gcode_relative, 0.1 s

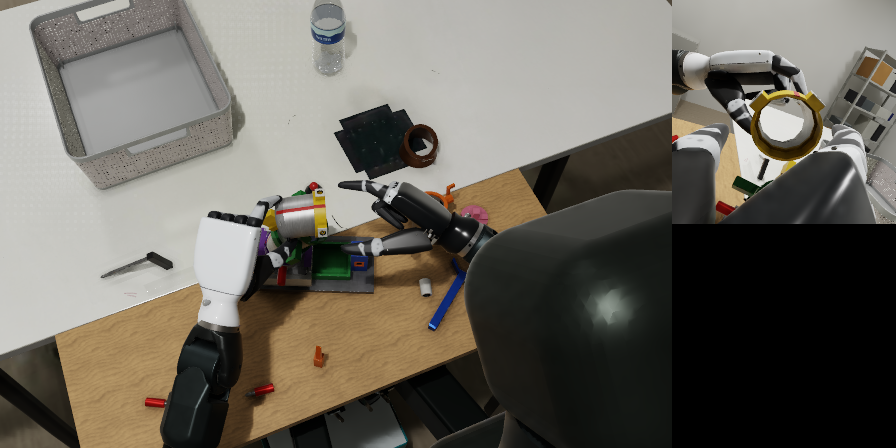R 437 -8 249, 29 95 9, 85 -30 44, 74, tips -18 24 217, -11 112 212, -21 60 145, -42 70 137, -64 81 133. L 467 68 241, 32 -93 -17, 60 6 80, 57, tips 22 77 187, 16 152 183, 26 99 132, 45 106 120, 66 117 112. Camera -4 184 1107, 44 -18 -88, -38 -93 0

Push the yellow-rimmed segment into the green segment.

T1 G91 G1 X1.1 Y-0.7 Z-1.1 A-0.1 B0.0 C0.1 S80.9
T2 G91 G1 X0.0 Y0.0 Z0.0 A0.0 B0.0 C0.0 S10.9
